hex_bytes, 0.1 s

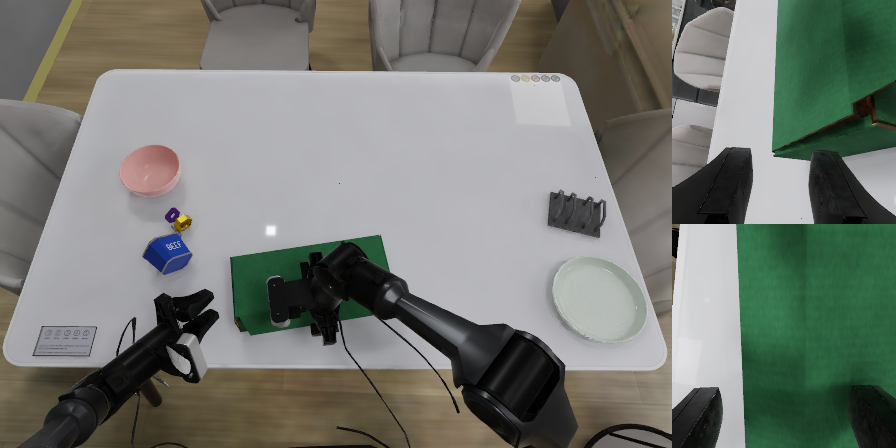R -33 806 280, -21 97 8, -17 -11 98, 63. L -216 772 270, 56 35 75, 7 88 -47, 27. Camera 896, 1 87 49, 100 -1 0

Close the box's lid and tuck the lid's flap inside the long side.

7FD8007EC80080080040E7FB7FB803800800800B1D
